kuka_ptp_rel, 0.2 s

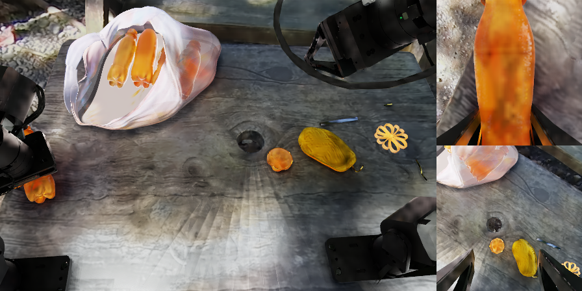R joints 27 62 72 -67 -2 -2, 228 -186 267, 48 28 -83, 50 -87 0, 65. L joints -14 64 27 -41 -11 -38, 184 297 33, 23 14 -96, 43 -90 -3, 44. Camera -83 -1 550, 51 -7 -86, -7 -100 3

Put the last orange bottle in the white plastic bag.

R: GRIP(66.4)
L: PTP_REL {A1 -6.17, A2 -6.60, A3 2.26, A4 -5.66, A5 -2.29, A6 4.50}
L: GRIP(29.5)
